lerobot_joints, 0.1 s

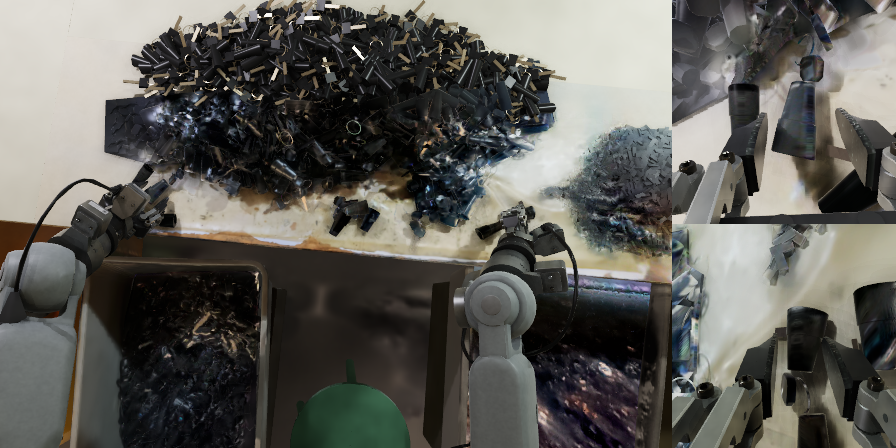R joints 19 75 -35 21 124 -4 55, 865 -374 17, 56 -34 -76, -81 -40 -42, 32. L joints -37 -75 133 -25 -121 23 36, 846 309 16, 56 -14 -81, -50 -85 -20, 44. Camera 684 -36 947, 14 0 -99, 9 -100 1
{"right_j1.pos": 18.9, "right_j2.pos": 74.6, "right_j3.pos": -35.0, "right_j4.pos": 21.0, "right_j5.pos": 124.0, "right_j6.pos": -3.7, "right_j7.pos": 55.3, "right_grip.pos": 32, "left_j1.pos": -36.9, "left_j2.pos": -74.7, "left_j3.pos": 133.4, "left_j4.pos": -24.7, "left_j5.pos": -120.6, "left_j6.pos": 22.6, "left_j7.pos": 36.0, "left_grip.pos": 43}

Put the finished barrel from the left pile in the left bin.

{"right_j1.pos": 19.0, "right_j2.pos": 75.1, "right_j3.pos": -35.2, "right_j4.pos": 19.8, "right_j5.pos": 123.9, "right_j6.pos": -4.1, "right_j7.pos": 55.0, "right_grip.pos": 27, "left_j1.pos": -36.4, "left_j2.pos": -74.7, "left_j3.pos": 133.4, "left_j4.pos": -24.0, "left_j5.pos": -120.6, "left_j6.pos": 22.7, "left_j7.pos": 36.0, "left_grip.pos": 39}
